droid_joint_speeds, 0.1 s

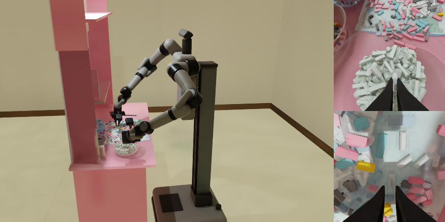R joints -43 42 -71 -88 -15 31 -49, 480 -195 25, 8 0 -100, 99 11 7, 13. L joints 3 74 -22 -109 19 -12 -47, 415 201 85, 18 -76 -62, -98 -17 -8, 5. Torso joints 659. Base. Camera 439 1813 850, -15 -93 -34, -99 16 0

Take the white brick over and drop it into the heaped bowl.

[0.05, -0.06, 0.03, 0.10, -0.04, -0.03, 0.04, 0.86, 0.02, -0.07, 0.00, 0.07, -0.07, -0.03, -0.02, 1.00, 0.000, 0.000, 0.000, 0.00]
